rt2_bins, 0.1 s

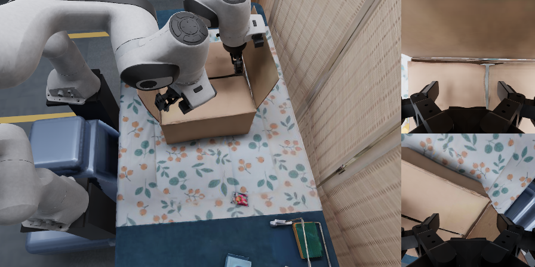R 417 -58 309, -10 20 -97, -87 -49 -1, 85. L 615 149 227, 16 20 -97, 7 -98 -19, 85. Camera 440 -503 971, 4 45 -89, 100 -8 0

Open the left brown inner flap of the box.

0 129 127 128 127 128 130 0 127 127 126 129 129 128 0
